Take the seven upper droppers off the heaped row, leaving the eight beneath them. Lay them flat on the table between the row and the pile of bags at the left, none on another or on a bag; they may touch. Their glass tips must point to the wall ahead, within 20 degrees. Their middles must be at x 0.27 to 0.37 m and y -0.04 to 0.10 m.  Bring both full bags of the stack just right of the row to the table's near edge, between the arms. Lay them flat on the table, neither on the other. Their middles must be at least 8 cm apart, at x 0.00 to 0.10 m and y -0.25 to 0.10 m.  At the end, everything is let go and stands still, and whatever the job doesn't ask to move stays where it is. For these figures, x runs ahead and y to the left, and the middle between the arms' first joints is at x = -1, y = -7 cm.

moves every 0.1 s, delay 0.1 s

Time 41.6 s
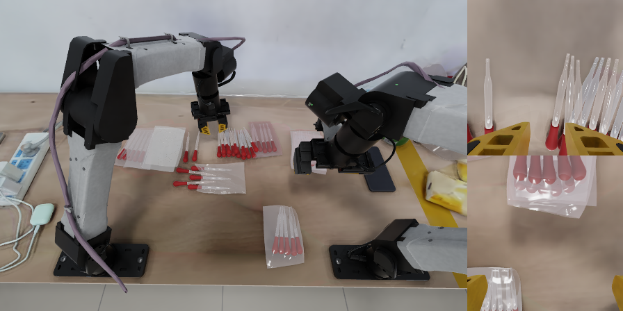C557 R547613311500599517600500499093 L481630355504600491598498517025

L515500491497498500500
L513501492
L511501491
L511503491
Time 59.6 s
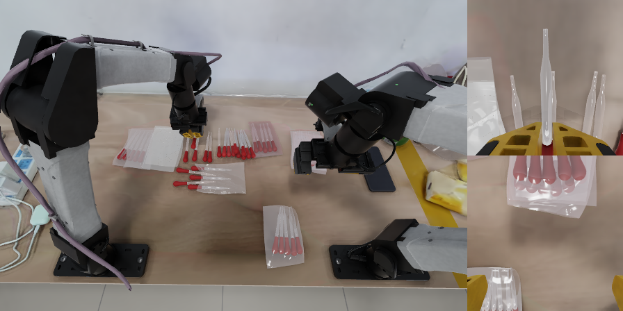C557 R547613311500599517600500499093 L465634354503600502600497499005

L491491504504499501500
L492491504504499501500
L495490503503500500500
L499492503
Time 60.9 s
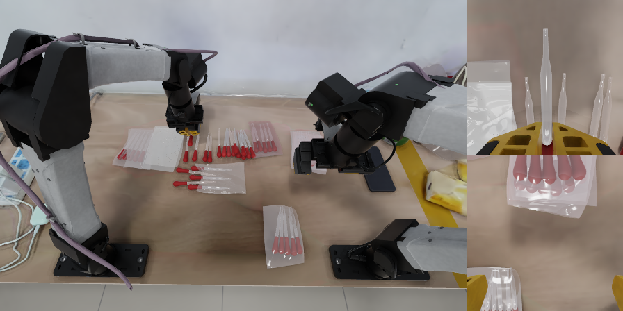C557 R547613311500599517600500499093 L463632355502600506600498499005

L498525497494500503500
L499521497495500502500
L499518498496500502500
L499517498496500502514
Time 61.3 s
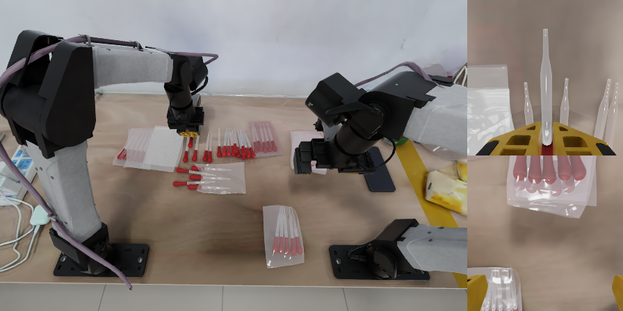C557 R547613311500599517600500499093 L463634355501600505600499499005

L499517497496500502505
L499517497496500502500
L499517497496500502500
L499514497496500502500
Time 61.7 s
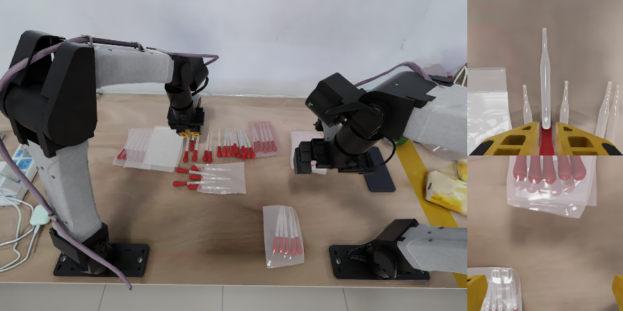C557 R547613311500599517600500499093 L463635355501600504600499499011

L499508498
L500502500
L501496501501500499500
L501491502502500499500
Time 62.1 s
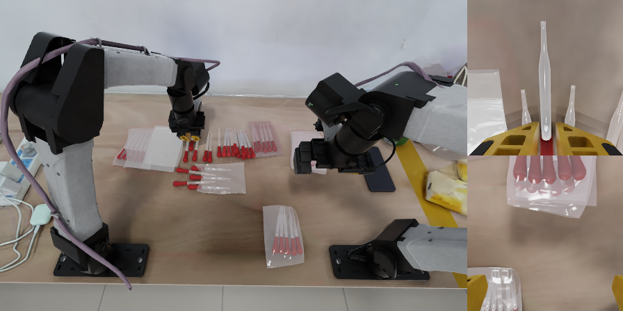C557 R547613311500599517600500499093 L462638355500600501600500499011

L502484504504500498500
L503477506506500497500
L504470507508500496500
L504464508510500495500
L515467506507498496510
L525475502502497497510
L538482500498495497505
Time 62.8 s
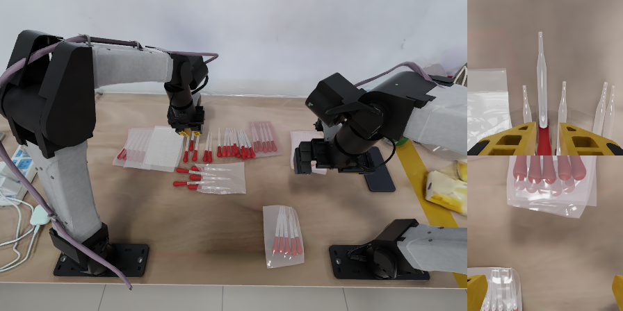C557 R547613311500599517600500499093 L463633356502600505600498500018

L548488497495494498500
L545496494493493498500
L545498493493492498500
L544495495493491497500
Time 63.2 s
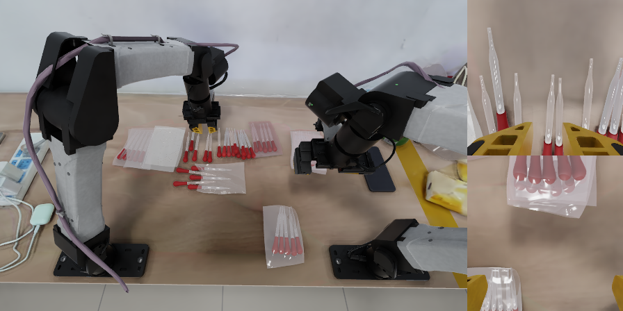C557 R547613311500599517600500499093 L475630356500600500600500503020

L544494495494492496500
L534495495495493496500
L528497493496494496500
L525498492496495497500
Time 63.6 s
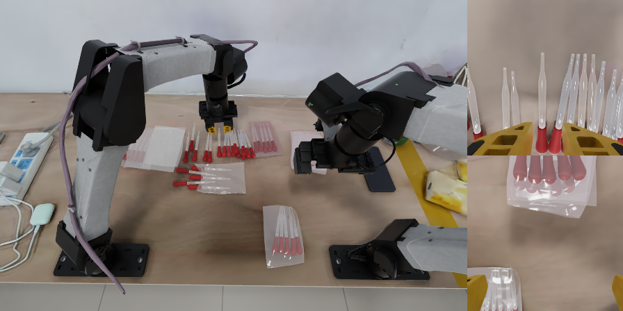C557 R547613311500599517600500499093 L485630355500600495600500508020

L524498491496496497500
L523498491496496497500
L520498492496497497500
L517499492497497498500
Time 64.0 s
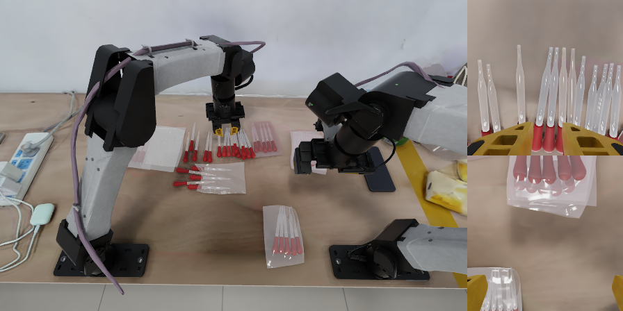C557 R547613311500599517600500499093 L490631354501600492599500511020

L515500491498498498500
L515501490498499498500
L515501490498499498500
L512501491498499498500
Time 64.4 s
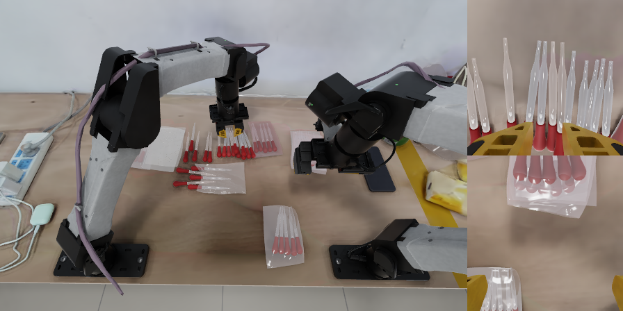C557 R547613311500599517600500499093 L492632353501600492599500512020

L510501492498499498500
L509500494498499498500
L508500494498499498500
L508500494498499498500
L508500494498499498500
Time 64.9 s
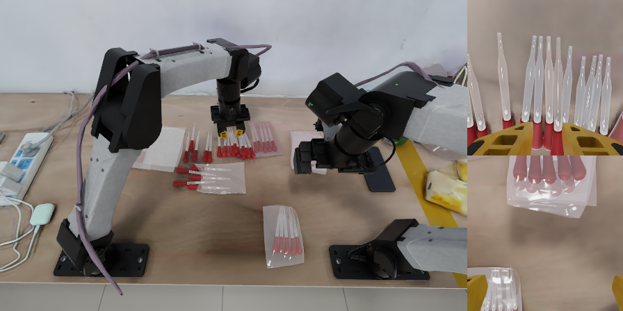C557 R547613311500599517600500499093 L493632352501600491599500513020

L507500495
L505500497
L503499499
hold
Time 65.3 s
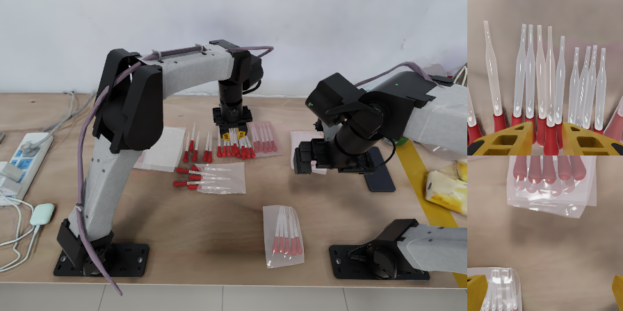C557 R547613311500599517600500499093 L495633351502599489599499513020

L501498501
L501498501
hold
hold
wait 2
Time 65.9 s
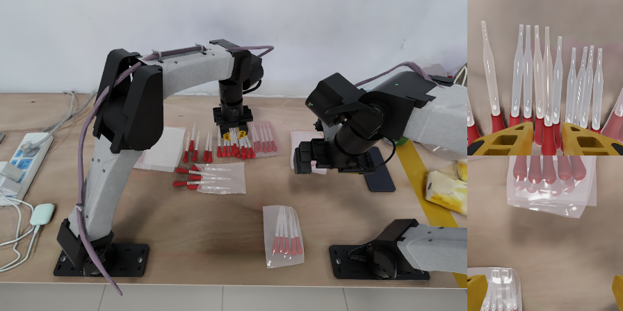C557 R547613311500599517600500499093 L495632351503599490599499514020

hold
L501502500
L502504500
L501506499
L501509500
L500511500499500501500
L498513498498500502500
L498514498498500502500
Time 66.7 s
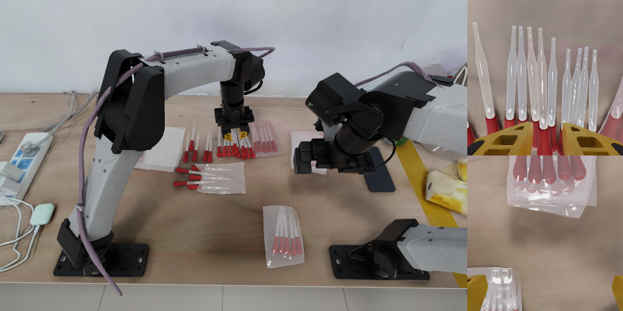C557 R547613311500599517600500499093 L496634351503599490599499513020

L498512499
L499508499
L498507498
L497507498498500502495
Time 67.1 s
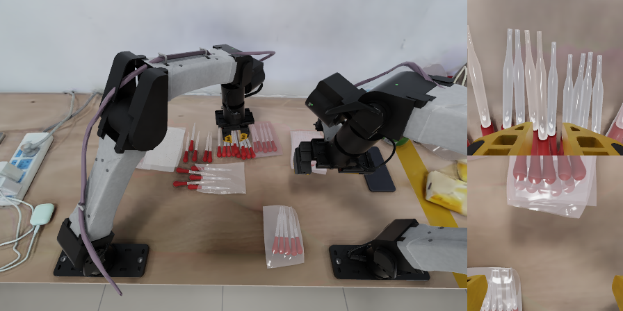C557 R547613311500599517600500499093 L496635351502599489599499513020

L497507498498500502495
L498506498499500501494
L498503499499500501494
L498501498499500501495
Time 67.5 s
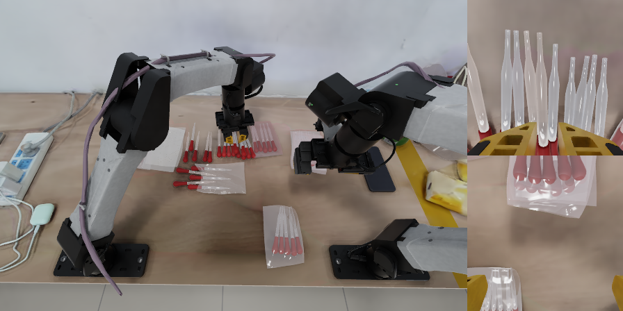C557 R547613311500599517600500499093 L496637351502599489599500513013

L498501499500500501495
L499501499500500500495
L498501499500500501495
L498501498499500501495
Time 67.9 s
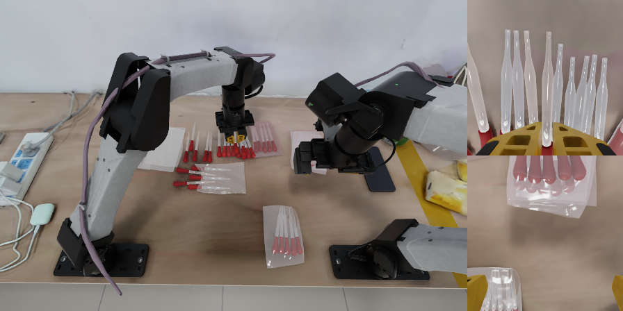C557 R547613311500599517600500499093 L496637351502599489599500513005

L498501498499500501495
L499501499500499500495
L500498500500499500507
L500494500501499499500
L501488501502499498500
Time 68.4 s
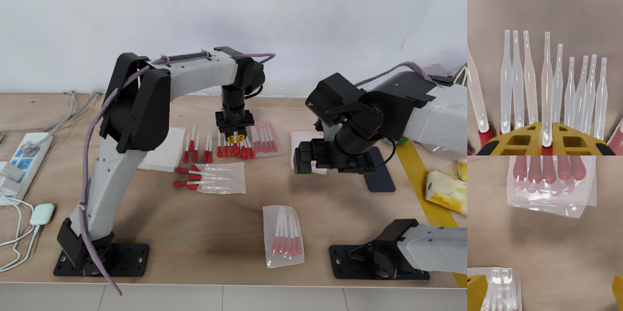C557 R547613311500599517600500499093 L496637351502599489599500513005

L502482502503499497500
L503472503505499495500
L504462505507499494500
L493455507510502494500
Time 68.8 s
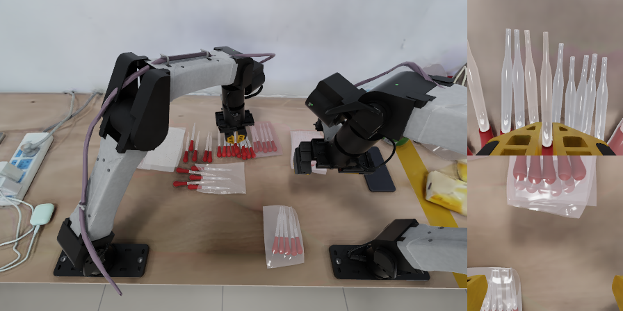C557 R547613311500599517600500499093 L496636351502599489599500514005

L482452510512505494500
L469460511513508495500
L459471517513510497500
L459480516511509500500
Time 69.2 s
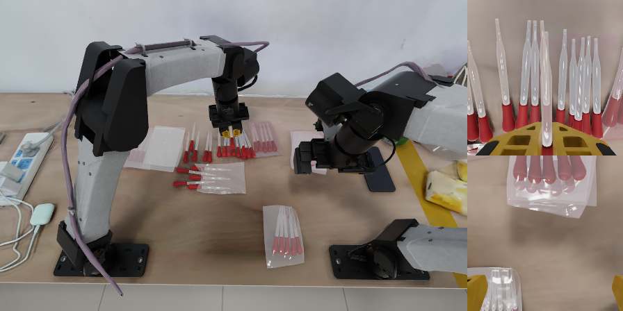C557 R547613311500599517600500499093 L492628350507600495599494509005

L461489515509510502500
L467493512509510502500
L469493511508510502500
L472491512508509502500
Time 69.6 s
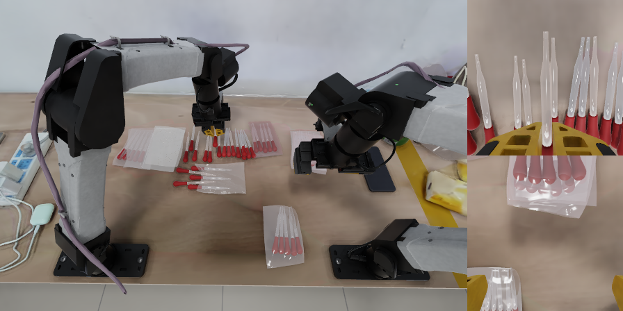C557 R547613311500599517600500499093 L480630352504600498600496502005

L481487512508507500500
L486488511507505500500
L488490509506503500500
L489491509505502500500
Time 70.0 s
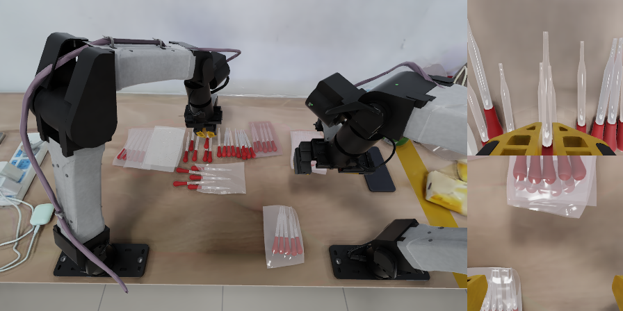C557 R547613311500599517600500499093 L475632353502600499600498496005

L489492509505501500500
L489492510505501499500
L489493509504501500500
L489493508504500500500
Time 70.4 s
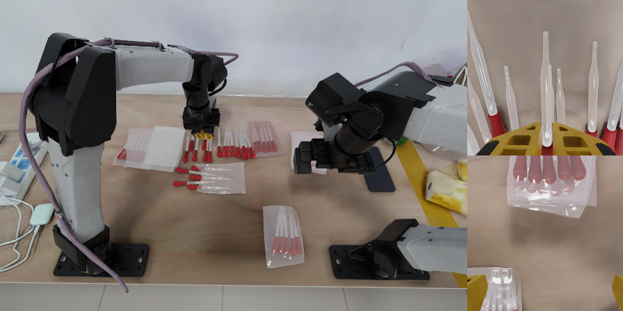C557 R547613311500599517600500499093 L473634353502600499600498495005

L491492508504501500500
L493492508504501500500
L494490509505501499500
L494490509505500499500
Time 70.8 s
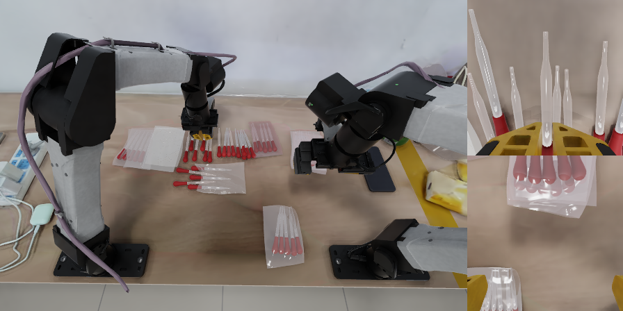C557 R547613311500599517600500499093 L472634353501600498600499495005

L494490508504500499500
L494489509505500499500
L496489508504500499500
L498490505504501500500
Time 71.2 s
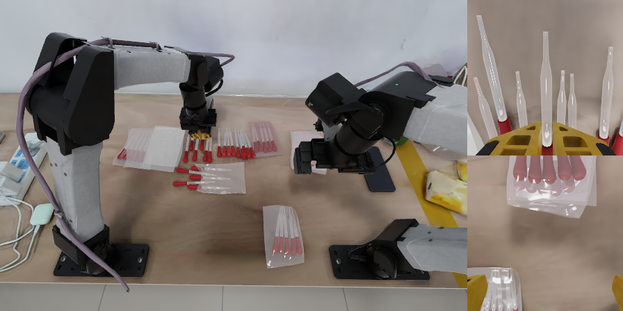C557 R547613311500599517600500499093 L471634354502600500600498496005

L500493503
L500496502
hold
hold
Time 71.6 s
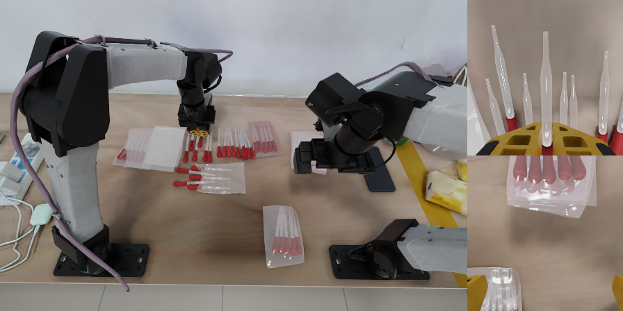C557 R547613311500599517600500499093 L471632355502600502600499495005

hold
L500507500498499500500
L499515500497498501500
L499519500496499501500
L499523499496499502500
L498524498495499502500
L498524497494499503500
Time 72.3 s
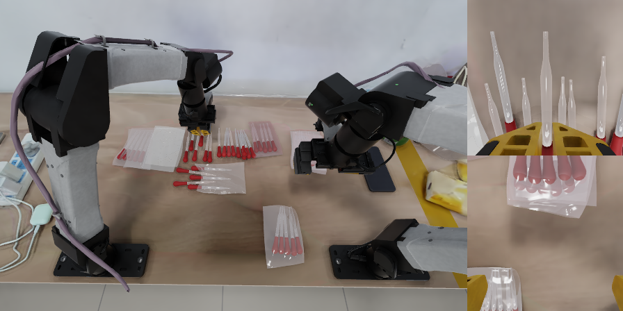C557 R547613311500599517600500499093 L471633356502600504600498495005

L497522496494499503500
L498520497495499502500
L498517497496499502514
L498517497496499502505
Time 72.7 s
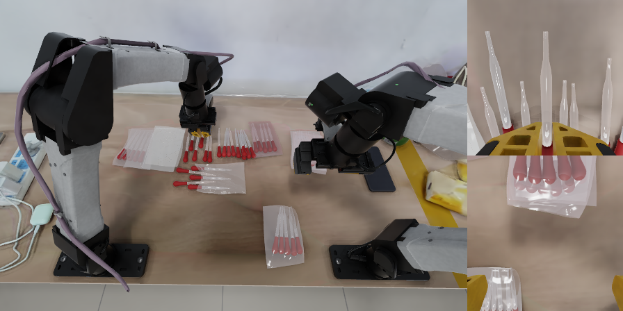C557 R547613311500599517600500499093 L471634356501600502600499495008

L498517497496499502500
L498517497496499502500
L498514497496499502500
L499509498497499501500
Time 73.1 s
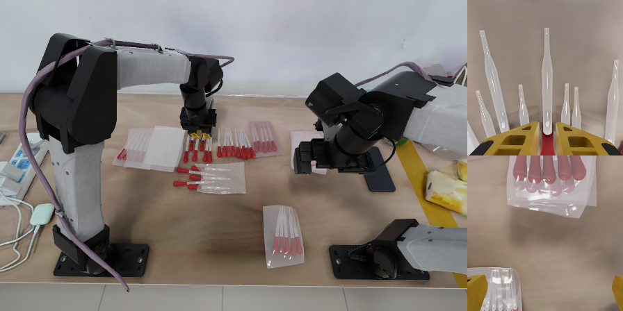C557 R547613311500599517600500499093 L471637355500600500600500495011

L500503500
L500497501500499499500
L501493502501499499500
L503485504504499497500
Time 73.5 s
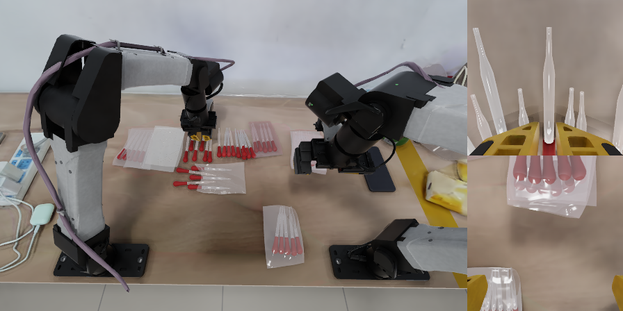C557 R547613311500599517600500499093 L470638355500600499600500495011

L504477505505499496500
L505471506507499495500
L505465507509500495500
L515466504506498495510
L525471501503497496510
L538477498499496497506
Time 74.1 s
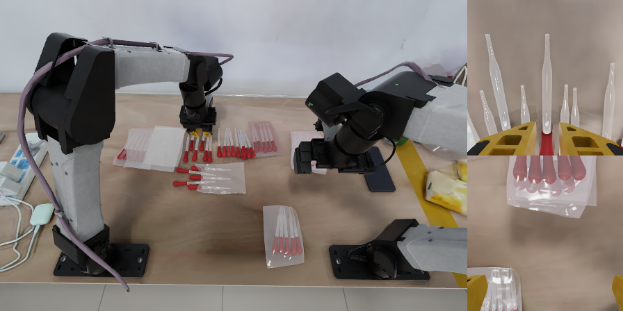C557 R547613311500599517600500499093 L471634356501600502600499497018

L549484494496495497500
L546494491494495498500
L544498489492494498500
L541495490493494498500
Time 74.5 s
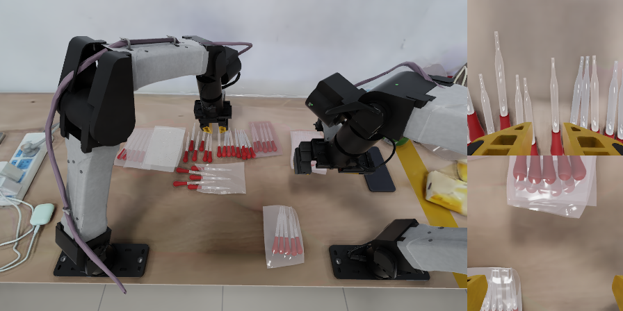C557 R547613311500599517600500499093 L483630356500600498600500501021

L541493492494494497500
L533493492496496497500
L528496491496496497500
L524497490496497498500
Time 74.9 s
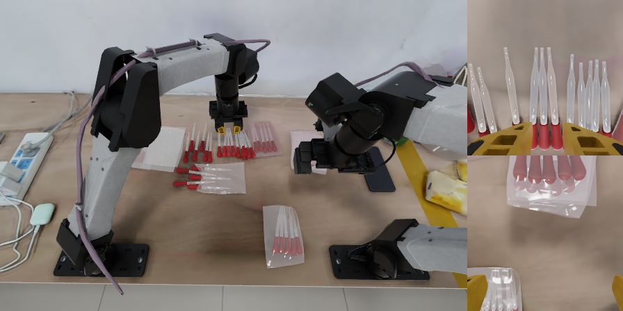C557 R547613311500599517600500499093 L492630354500600492600500506021

L523498490497498498500
L522499489497499498500
L518498489497499498500
L516498490498499498500
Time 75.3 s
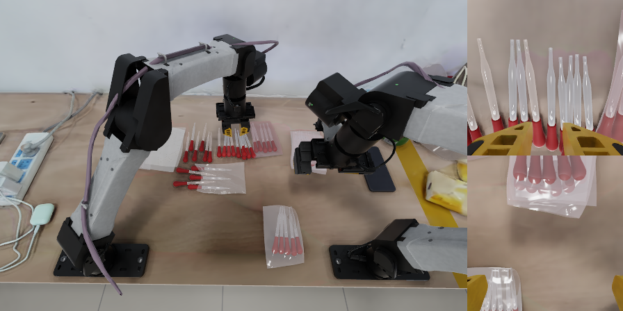C557 R547613311500599517600500499093 L497631353500599490600500508021

L514499490
L514500489
L514501489
L512501489
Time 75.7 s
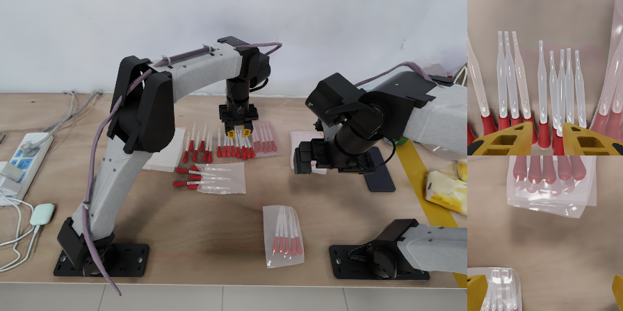C557 R547613311500599517600500499093 L499632352500599489600501509021

L509501491
L508501493
L507501493
L507501493
L507501493
L506501493
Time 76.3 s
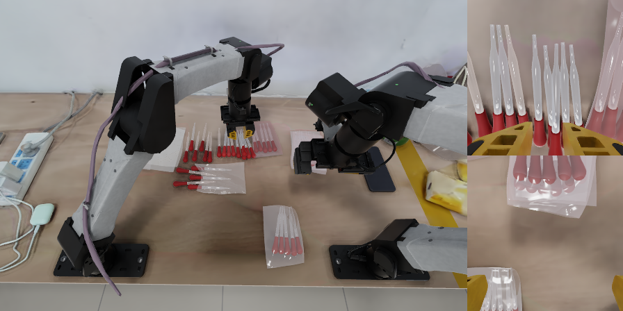C557 R547613311500599517600500499093 L500632351501599489600500509021

L505501495
L502501497
hold
hold
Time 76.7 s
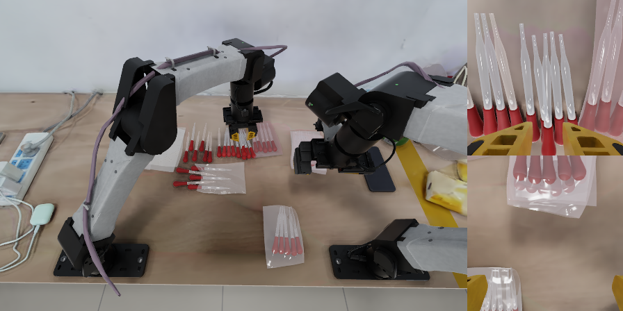C557 R547613311500599517600500499093 L501632349502599488600499509021

hold
L500503499
L501505498499499500500
L501507498
L501509499499499501500
L501509499
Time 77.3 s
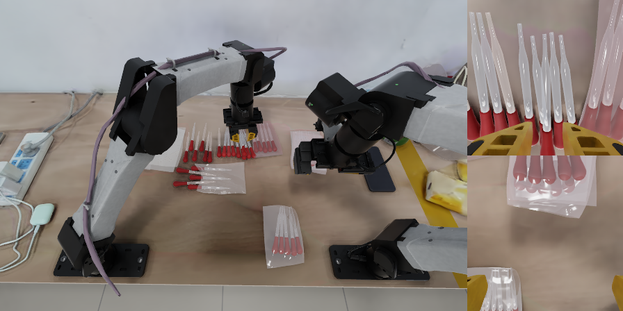C557 R547613311500599517600500499093 L502633349502599488600499510021

L500510499499500502500
L501508499
L501507500
L501504500
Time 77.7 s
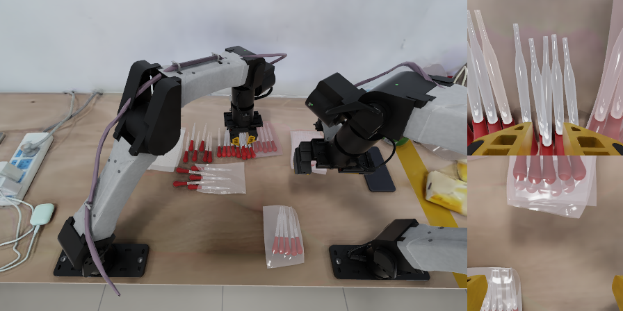C557 R547613311500599517600500499093 L502636349501599486599501510021

hold
L499501500499500501495
L499500500500500501495
L500499501500500500494
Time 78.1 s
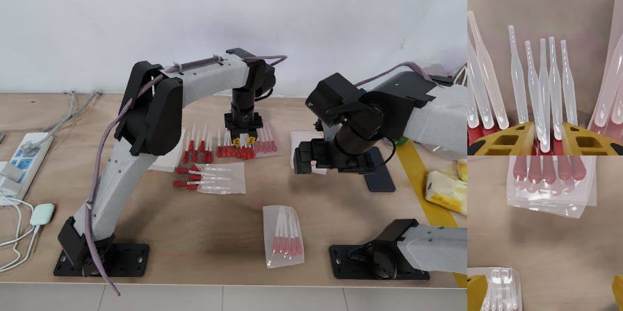C557 R547613311500599517600500499093 L502637349501599486599500510018

L500499501500500500494
L500499500500500501494
L500500501500500500495
L500500501500500500495
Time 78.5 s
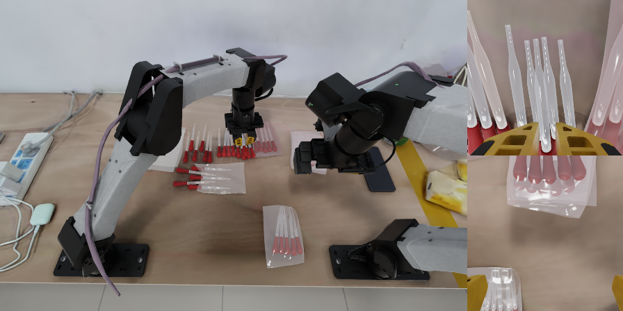C557 R547613311500599517600500499093 L502637349501599486599500510009

L500500500500500500495
L500500501500500500495
L500500500500501500495
hold
